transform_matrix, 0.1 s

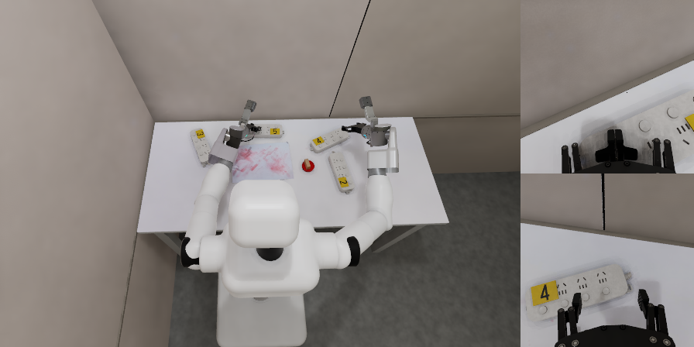R 637 -410 154, 69 16 -71, 24 -97 0, 67. L 727 55 42, 71 -28 -65, -37 -93 0, 0. Camera -179 31 1250, 46 -1 -89, -1 -100 1
right matrix: 0.689 0.235 0.686 0.637 0.170 -0.972 0.163 -0.410 0.705 0.004 -0.710 0.154; gripper: 0.067
left matrix: 0.600 -0.366 0.711 0.727 -0.239 -0.931 -0.277 0.055 0.764 -0.003 -0.646 0.042; gripper: 0.000

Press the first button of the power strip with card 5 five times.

right matrix: 0.688 0.235 0.686 0.634 0.170 -0.972 0.163 -0.409 0.705 0.005 -0.709 0.160; gripper: 0.072
left matrix: 0.602 -0.364 0.711 0.727 -0.232 -0.931 -0.280 0.054 0.764 0.004 -0.645 0.055
